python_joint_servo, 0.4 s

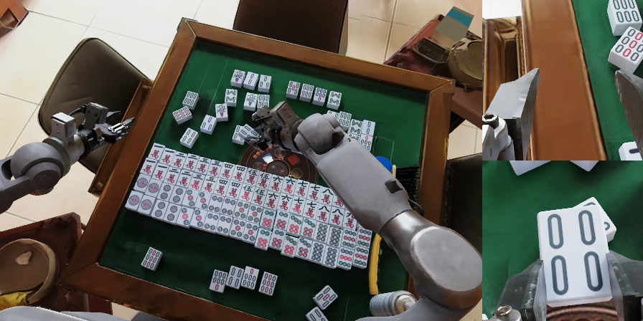R joints 36 52 -84 80 77 -27 -25, 619 -33 58, 27 56 -78, 90 -43 0, 34. L joints -21 -8 66 -121 -96 18 -29, 549 300 131, 81 -14 -57, -17 -99 0, 44. Camera 148 -132 992, 38 10 -92, 26 -96 0
right.servo_j([0.623, 0.903, -1.467, 1.393, 1.349, -0.467, -0.444])
right.gripper.move(0.034)
left.servo_j([-0.372, -0.134, 1.147, -2.114, -1.674, 0.318, -0.513])
left.gripper.move(0.044)

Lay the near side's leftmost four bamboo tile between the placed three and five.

right.servo_j([0.498, 1.061, -1.285, 1.198, 1.802, -0.627, 0.208])
right.gripper.move(0.022)
left.gripper.move(0.045)
